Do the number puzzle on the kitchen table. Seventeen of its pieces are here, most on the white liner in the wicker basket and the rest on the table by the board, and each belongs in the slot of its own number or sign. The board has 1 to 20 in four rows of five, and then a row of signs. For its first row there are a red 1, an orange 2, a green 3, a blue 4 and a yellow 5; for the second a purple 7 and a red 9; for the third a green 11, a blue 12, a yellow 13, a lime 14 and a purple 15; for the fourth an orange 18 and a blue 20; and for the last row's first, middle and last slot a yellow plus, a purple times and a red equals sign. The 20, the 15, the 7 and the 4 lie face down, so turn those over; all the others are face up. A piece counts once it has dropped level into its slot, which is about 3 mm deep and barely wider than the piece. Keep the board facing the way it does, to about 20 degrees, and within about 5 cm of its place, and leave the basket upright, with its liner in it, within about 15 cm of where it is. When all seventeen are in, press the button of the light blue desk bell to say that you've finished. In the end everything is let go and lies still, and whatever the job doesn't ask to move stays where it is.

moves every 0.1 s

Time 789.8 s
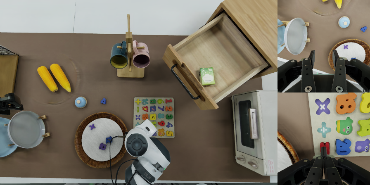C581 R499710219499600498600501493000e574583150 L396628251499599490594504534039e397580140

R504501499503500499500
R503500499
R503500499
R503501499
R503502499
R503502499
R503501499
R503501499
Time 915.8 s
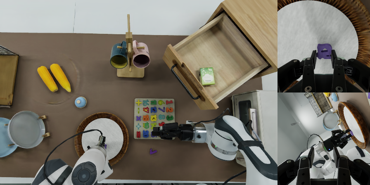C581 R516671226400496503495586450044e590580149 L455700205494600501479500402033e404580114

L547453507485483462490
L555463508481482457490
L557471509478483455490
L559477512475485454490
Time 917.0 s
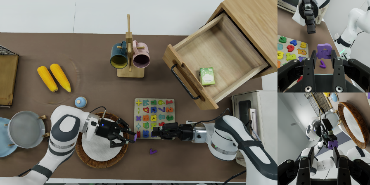C581 R516671226400496503495586450044e590580149 L498676220592520466479453414033e407585155

L530491542495500479490
L527491529497499486490
L525491519499499491490
L520491511500499494490
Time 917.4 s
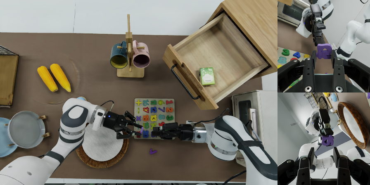C581 R516671226400496503495586450044e590580149 L505676227594508466474452416033e410590166

L516491507500499495490
L511493507500499496490
L509495507500499497490
L507497507500498497490
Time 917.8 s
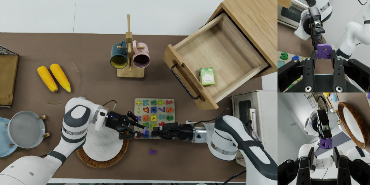C581 R516671226400496503495586450044e590580149 L507674226593507465472453416033e411591166

L506497508499498497490
L506498508499498497490
L505498508499498497490
L505498508499498497490
L504498506
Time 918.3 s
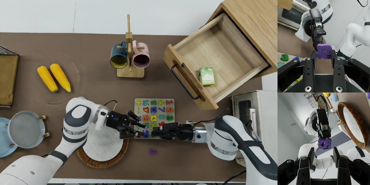C581 R516671226400496503495586450044e590580149 L508674227594506466473453416033e411591167

L502499505
L500499503
L499499502
hold
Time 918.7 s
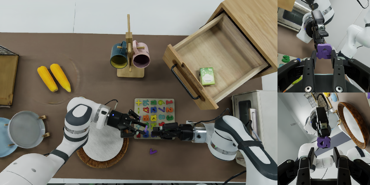C581 R516671226400496503495586450044e590580149 L509674229594505467473453416033e411591168

hold
L499499498
L500499498
L500499498
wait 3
R495501502
R490502504500500499500
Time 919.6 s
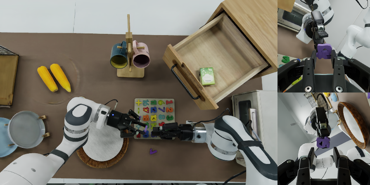C581 R515671226400497503495586450044e590580149 L509674229594504467472453416033e411592168

R487503505
R486502506
R486502507
R487503507
